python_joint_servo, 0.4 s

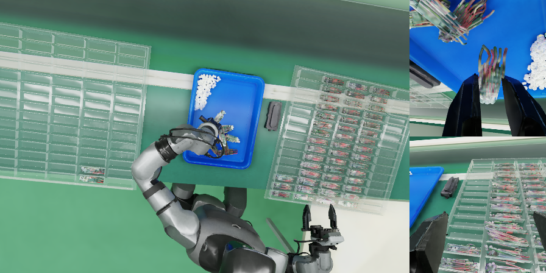R joints 16 -14 -71 -39 23 48 79, 167 -285 172, 90 35 -27, 34 -94 -7, 80. L joints -58 67 -37 -4 48 -66 -50, 291 134 90, 33 -26 -91, 26 95 -18, 20. Camera 341 302 991, -12 -17 -98, 39 -91 11
right.servo_j([0.278, -0.252, -1.237, -0.675, 0.399, 0.835, 1.377])
right.gripper.move(0.080)
left.servo_j([-1.013, 1.173, -0.645, -0.068, 0.837, -1.154, -0.864])
left.gripper.move(0.020)

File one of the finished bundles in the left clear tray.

left.servo_j([-0.229, 1.499, -0.185, -0.463, 0.873, -0.355, -0.788])
left.gripper.move(0.000)
